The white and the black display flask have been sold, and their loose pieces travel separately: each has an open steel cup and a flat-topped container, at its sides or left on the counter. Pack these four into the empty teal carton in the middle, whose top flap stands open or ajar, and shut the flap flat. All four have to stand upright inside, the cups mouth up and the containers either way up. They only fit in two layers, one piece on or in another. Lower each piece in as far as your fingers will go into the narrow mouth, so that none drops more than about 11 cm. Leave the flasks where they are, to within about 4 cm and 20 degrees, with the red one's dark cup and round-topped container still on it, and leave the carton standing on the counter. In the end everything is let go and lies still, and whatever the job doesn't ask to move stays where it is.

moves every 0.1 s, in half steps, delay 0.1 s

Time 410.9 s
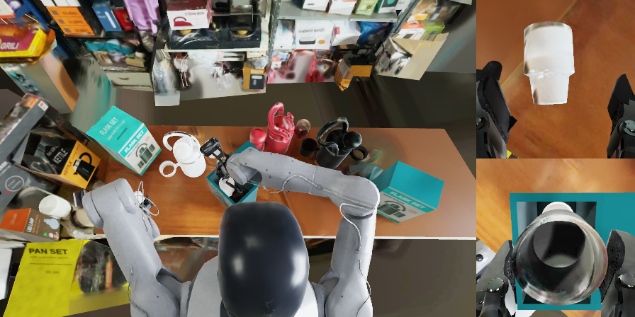C565 R479737349466587535570499571072e574673301 L381785327459565564584500555082e412666295

L486506495501502501500
L486508495
L489506495
L494502497
hold
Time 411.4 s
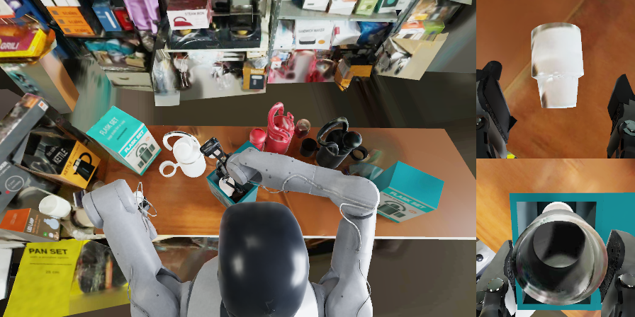C565 R479737349466587535570499571072e574674301 L379787327459565564584500554082e411669295

hold
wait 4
R499510496 L500514500500498500518
R500522492499504501490 L500528500500496500518
R500550492 L501542499500496500512
R499570496 L501548499
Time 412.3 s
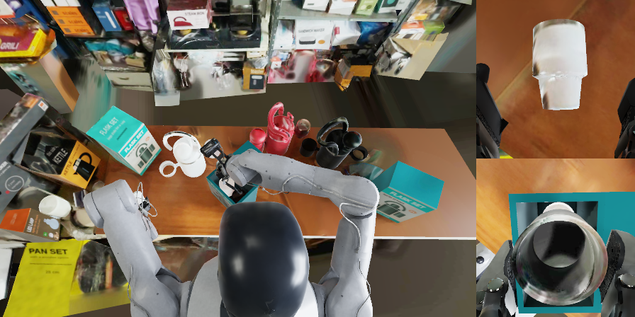C565 R478741349465586536571499570072e574676302 L378791327457564564583500556100e410672296

R501560496 L501538499
R497560497 L503536500499498499500
R494564500 L503536500
R496568499e495548511 L503538500
R496540499e497536509 L501524499
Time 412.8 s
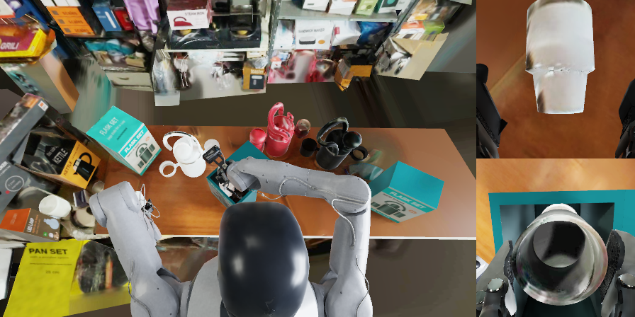C565 R478756350466587536571499570072e574683304 L378800326457565563582500557100e408681298

R496534496 L503518500
R497530497 L501518501
R499534496 L501518501
R499528496 L503516500
R499522499 L503512500
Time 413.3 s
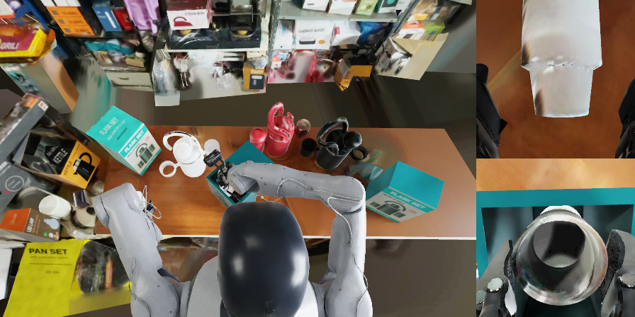C565 R478764349466587536571500570072e573689305 L378805326457565563583500556100e408686298

R499518499 L503510500
R499518499 L501508501
R497518497 L501510501
R497516497 L501510501
R497512497 L503508500
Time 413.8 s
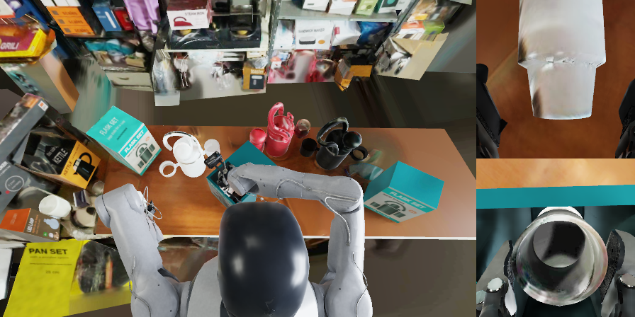C565 R478768349466587536572500570072e573691306 L378807326457565563583500556100e408688299

R500508497 L503504500
R499504499
hold
hold
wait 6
R500500500500498500514 L500500500500498500460
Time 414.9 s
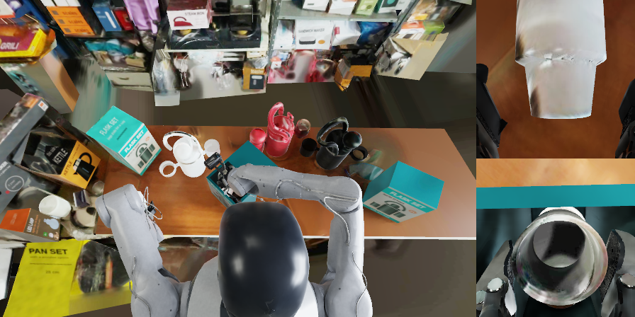C565 R478768349466587535571499570072e572692306 L378807326457565563582500557100e408689299

R500500500500498500506 L500500500500498500460
L501500501500500500460
L500500500500500500460
L500500500500500500460
L500500500499500501460
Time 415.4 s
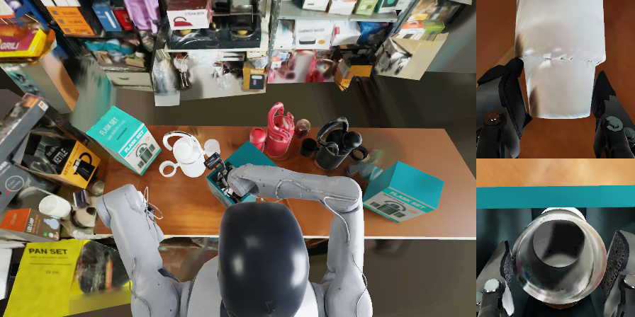C565 R478768349465587535571499571077e572692306 L378807326456565563582500557053e408689299

L500500500499500501460
L501500501500500500460
R501480499 L503474500503502500490
R501460499 L504450501
R497434500 L511426497509512505490
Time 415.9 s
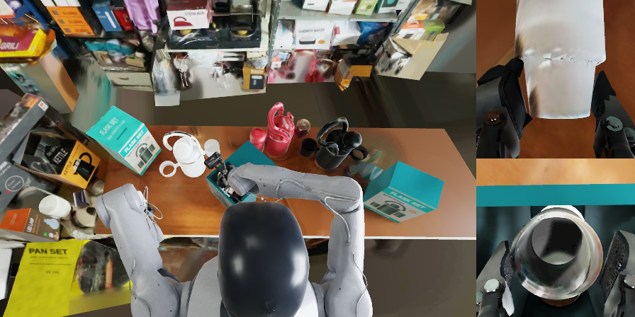C565 R478765349466587535571499571077e573689305 L379803326457564563582500557053e408686299

R497420500 L525416497514520511490
R497404500 L531428488516524512490
R497398500e508466491 L532440489519526510490e497492497
R497434500e504484496 L522460488514518508490e487500493
R496476501 L510476490509510505490
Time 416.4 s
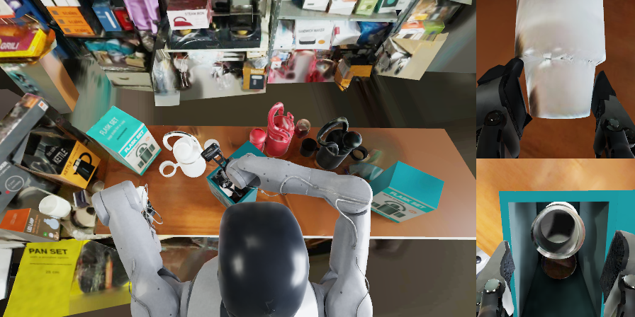C565 R478745349465587535571499571077e574682304 L387786325467550580592500538053e409680298

L508484494506508503490
L504486493503506503490
L506488494503504503490e477496486
L506486497506506503490e468496481
L507486498507504501490
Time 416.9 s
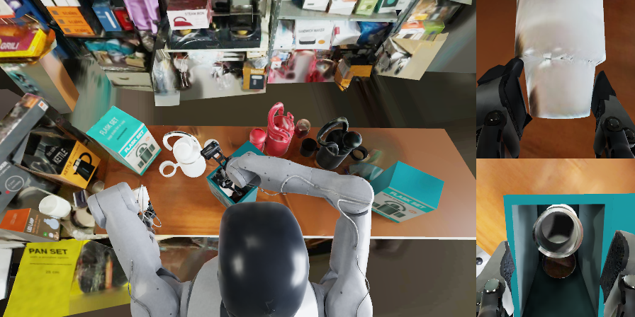C565 R478745349465587535571499571077e574681304 L389783324471545584595500533053e406679296

L506488497
L503494497e481496488
Le481496488
hold
hold
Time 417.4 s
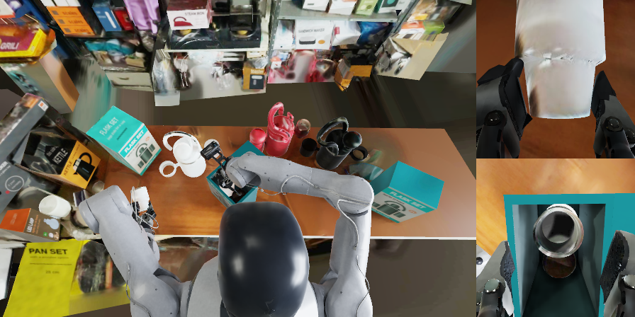C565 R478745349465587535571499571077e574681304 L389782324471545585595500532053e402679293

hold
R497492494497498503522 L520492502506508503490
R496484490493496507522 L538482503511516505490
R493476487489494509515 L557480499516520507490e383516399
R494474486487492510500 L557470499521518504490e380528382
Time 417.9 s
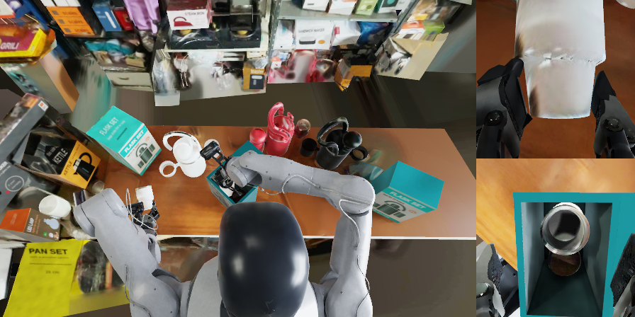C565 R477742347462587530569505573099e575682304 L397779324480538590598504520053e396681288

R494478492492494509500 L538476501516510498490
R497478492490496507500 L542478502514512500490
R494476486486492509500 L561472503520520502490e458534443
R496478493490494507500 L545482499516514501490e462532444
R496480493490496507500 L538482498516512501490
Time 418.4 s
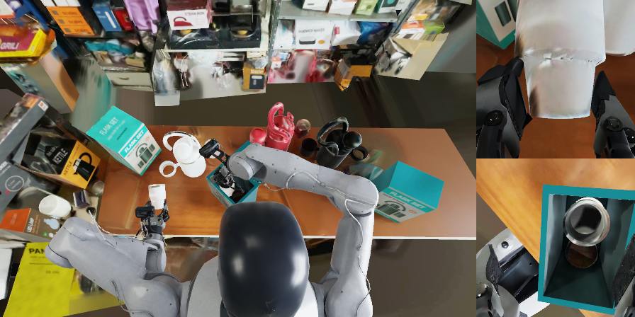C565 R475737343454587519563517576099e577682303 L410773324493523597600502507053e381687271

R491476486489492509500 L557474502520520502490
R494478492490494507500 L545482499513516501490
R496478493490496507500 L542482499513514501490
R493476487487494507500 L558474500518522501490e490528479
R496480490490494507500 L542482499514516500490e488524475
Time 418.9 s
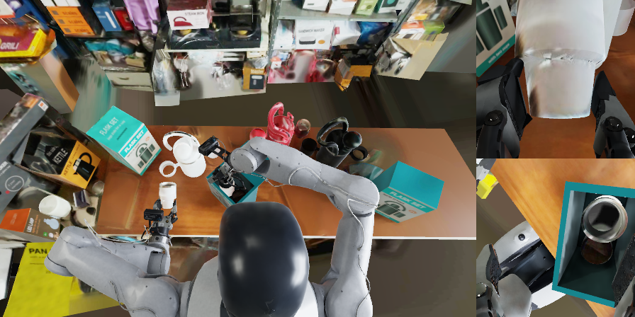C565 R473731339448585506557529577099e577683304 L424767325510508599599504489053e378693267

R494480492490494507500e499516504 L540484499514514500490
R494476486487492507500 L555476500518520498490
R493480493490494507500 L547480500514516500490e498520493
R491482489490494507500 L545482499514516500490e496522490
R490480482487492507500 L555476500520520497490
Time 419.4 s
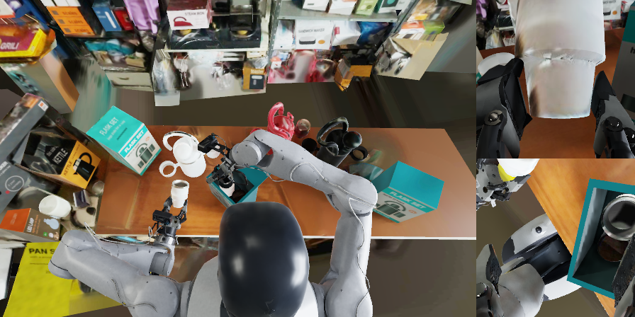C565 R471726336442582494550541577099e577686304 L437761325526493596596506474053e377699266

R491484486490494504500 L544482501514516497490
R487504488493496504500 L547482500514518497490e501518499
R481520479493494504500 L559474499518522495490e501524496
R485520480494496503500 L540480502514514497490
R487524485 L544482501513516496490
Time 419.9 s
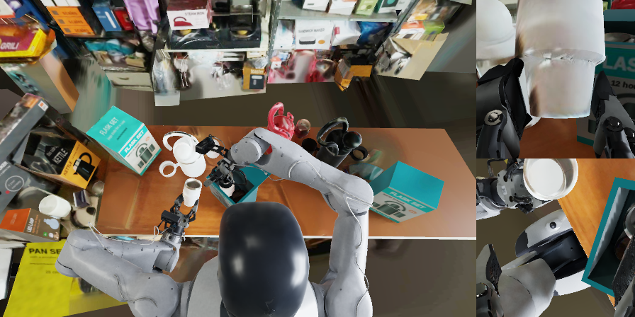C565 R469727332440579487545547576099e575688305 L448756325540480590592507461053e378703267

R487532488 L555478500517520494490
R491530489 L547480500514518494490e503524497
R493524490 L538484501510514496490e494524483
R493518493 L528486502510510496490
R493518493 L533484501510512496490
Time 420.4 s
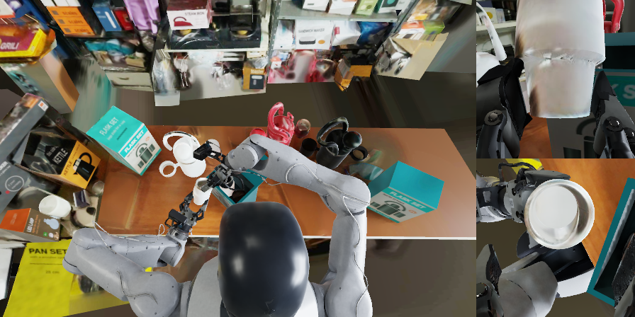C565 R466733329440579486545547575099e575691305 L460751325552468580585508448053e380708269

R494514494 L527488498508510497490
R496512496 L521490498508508497490e495518485
R499508499 L511494500504504499490e490520473
R499510499
R497512497
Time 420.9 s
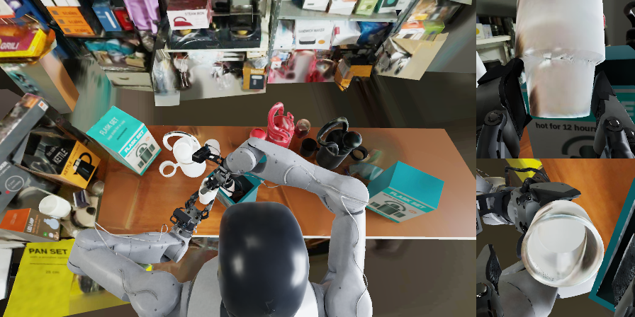C565 R465736328440579486545547576099e574692306 L463750325554464576583509445053e380711268

R494516494
R494516494 Le493508482
R494516494 Le491510478
R497510497
R499506499
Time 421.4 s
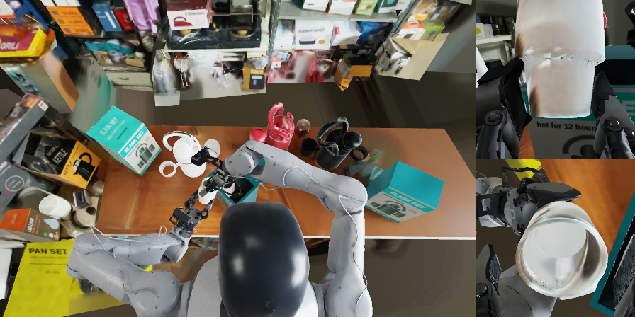C565 R464738327440579486545547575099e574693306 L463750325554464576583509445053e379712266

hold
hold
hold
hold
hold
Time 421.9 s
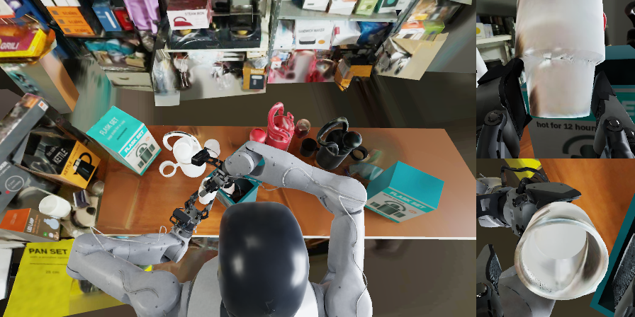C565 R464739327440579486545547576099e574693306 L463749325554464576583509445053e379712265

hold
hold
R500500500500500500460
R500500500500500500460
R500500500500500500460
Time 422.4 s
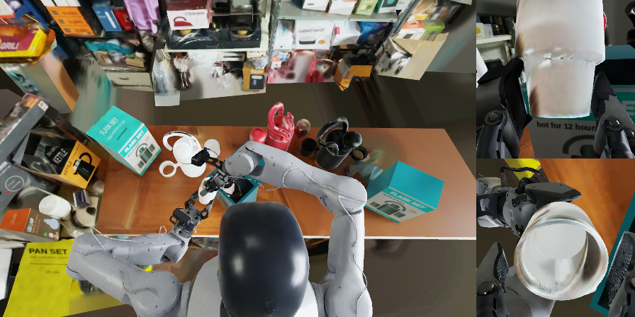C565 R464739327440579487545547576072e574693306 L463750325554464576583509445053e379712265

R500500500500500500460
R500500500500500500460
R500500500500500500460
hold
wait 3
L501500501500500500524
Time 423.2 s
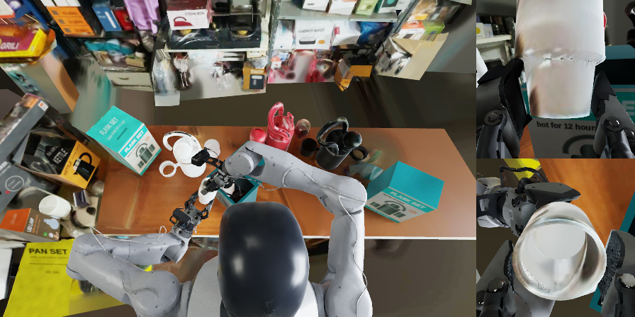C565 R464739327440579487545547576072e574693306 L463750325554464576583509445053e379712265

L501500501500500500524
L500500500500500500521
hold
hold
hold
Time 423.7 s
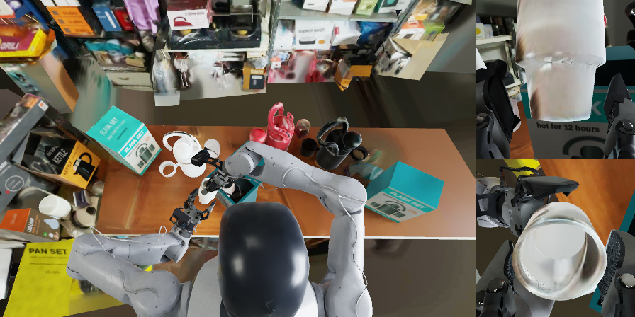C565 R464739327440579487545547576072e574693306 L463749325554464576583509445075e379712264

hold
R500498500 L488508483
L477516467
R507494501501500499490 L464526454
R514490503503502497490 L458530449e484506454
R514488503 L467526460e485506455
R534478508510506490490 L458518468494498500500
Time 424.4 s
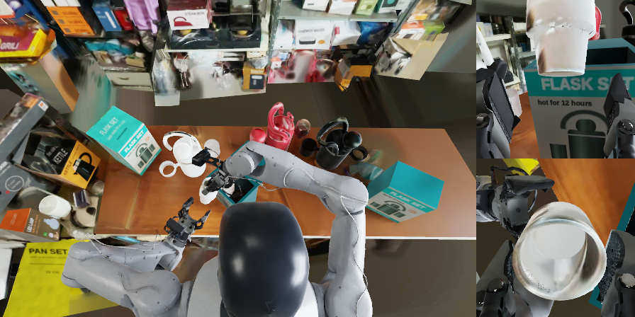C565 R465737327441580488546546576072e576691305 L456754315555465576583509444075e376711258

R554466510514510483490 L451510470490500499500
R558462512515510484490 L450510471492498500500
R555476514517510483490 L443506476487498499500
R555488514517510480490 L436502480482498499500e482454438
R544492512515508484490 L443500487486498500500e485458444
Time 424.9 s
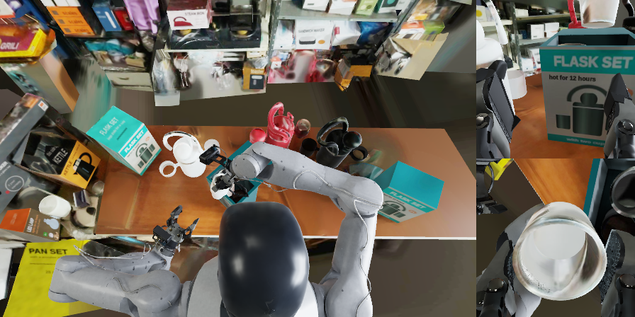C565 R479731330455589504560526576072e581682302 L442756308554473580583500444075e373706248

R541502515515510484490 L472498495
R541510515517510483490 L492500500
R536510512514508483490
R521506507507506490490
R517506508507504493490
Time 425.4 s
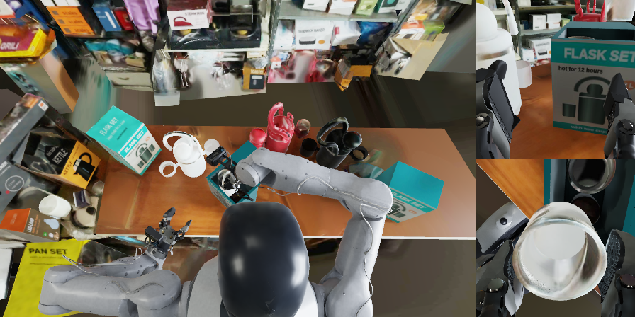C565 R486733332466593516567512574072e583677300 L440756308554474580583500444075e371702243

R519510507508504491490
R519508507507506493490
R516506507506504494490
R514506508507504493490
R514508508507504493490
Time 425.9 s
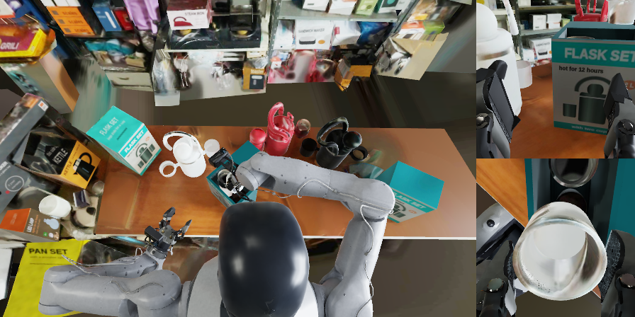C565 R490735334472593522570504571072e583675300 L439756308554474580583500444075e371702243

R514508505507504493490
R510504504504502496490
R503500503
hold
hold
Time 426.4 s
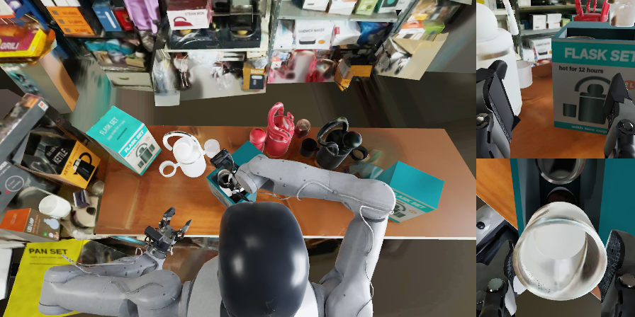C565 R492736335475593526571499571072e583675300 L439756308554474580583500444075e371702243

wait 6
R500514503
R499526504497500500490
R499552501
R500568500
R503558494
R504558493
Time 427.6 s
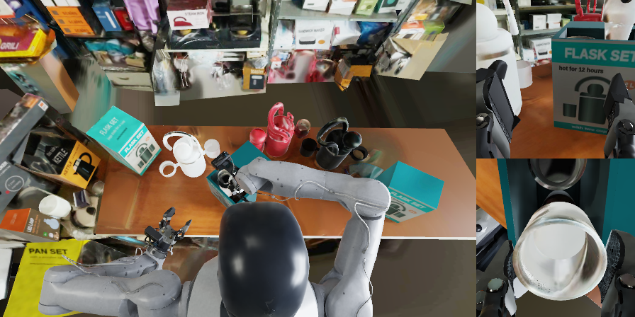C565 R492747335475594524571500571072e583679301 L439756308554474580583500444075e371702243

R504562496
R507568490
R505542491e506534506
R503534494e504530504
R500534497
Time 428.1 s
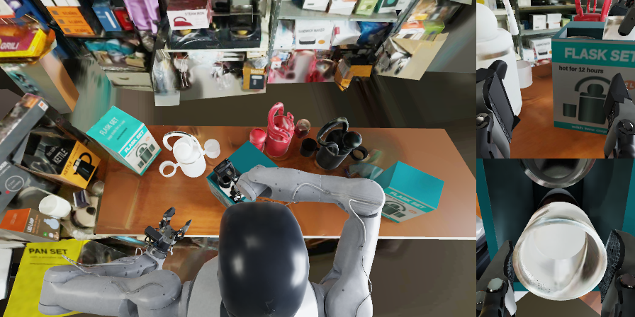C565 R492760335475594525571500571072e584687303 L439756308554474580583500444075e371702243

R500534497
R500528497
R500522497
R500520497
R500518500
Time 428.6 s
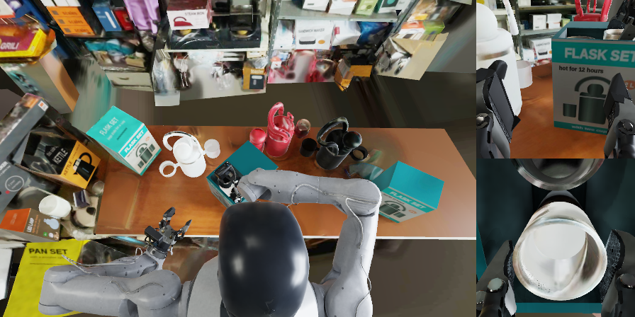C565 R493765334475594524571500571072e584690303 L439756308554474580583500444075e371702243

R499516499
R499516499
R500514497
R501510499
hold
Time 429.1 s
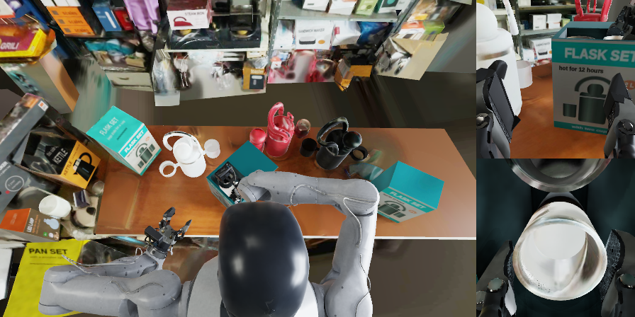C565 R493768334475594524571500571072e583692304 L439756308554474580583500444075e371702243

hold
hold
hold
R500500500500500500514
R500500500500500500506
hold
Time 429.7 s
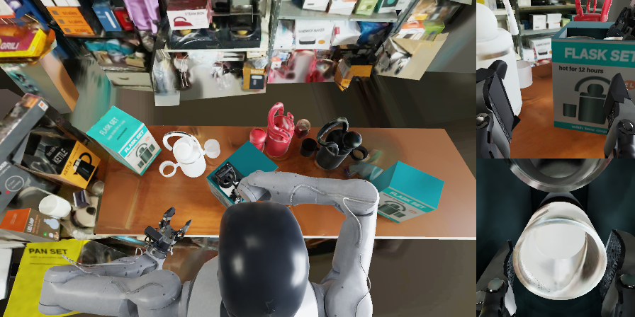C565 R493768334475594524571500571079e583692304 L439756308554474580583500444075e371702243

hold
hold
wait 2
R500480500
R500458500
R499432501
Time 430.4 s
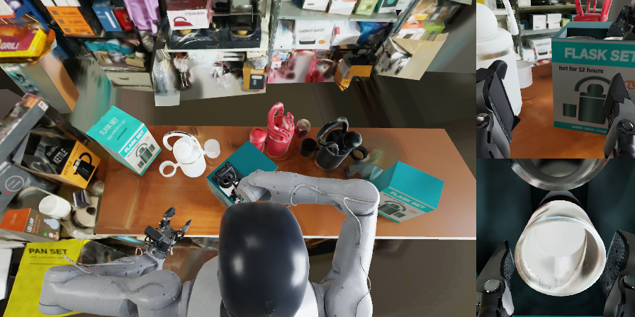C565 R493765334476594524571500571078e584690303 L439756308554474580583500444075e371702243

R499418501
R510408501504498504500
R521406501506496508500
R548448502507492513500e579508470
R565488504510488518500e602538460
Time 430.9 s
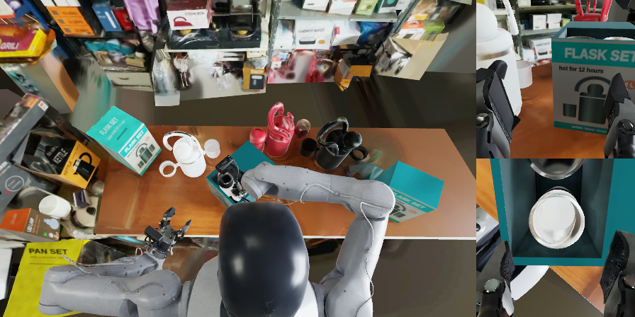C565 R496745334470591527568501574078e592684298 L439756308554474580583500444075e371702243

R574516499507490518500
R575514508507492518500
R575514517509492520500
R573514523507496518500
R573516523506496520500
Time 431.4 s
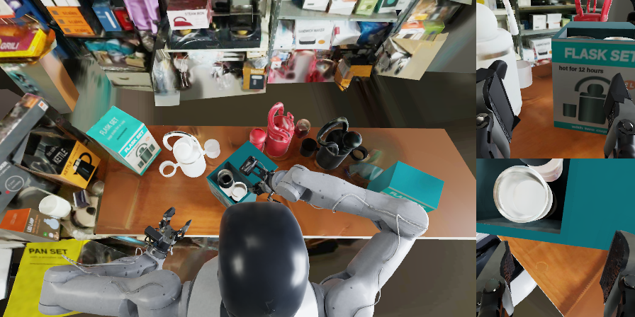C565 R515748338450581531558505581078e616694283 L439756308554474580583500444075e371702243

R571514527507494521500e562546429
R574516527507496518500e552542431
R571516530507496521500
R573516531507496521500
R573518531506498520500
